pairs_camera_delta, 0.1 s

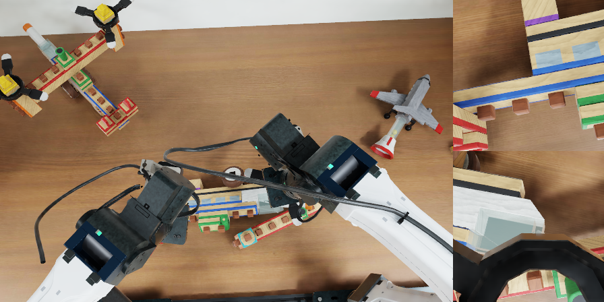R 114 61 703, -4 13 99, 97 -22 7, 55. L -103 112 698, 9 -3 100, 99 9 -8, 24. Camera 893, -1 -36 -93

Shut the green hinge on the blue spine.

R: position x=+40 y=-33 z=+0 rotation rx=+0.5 ry=+3.4 rz=+9.9 grip=-41 | L: position x=+35 y=+13 z=-17 rotation rx=+3.8 ry=+0.9 rz=-7.8 grip=+1
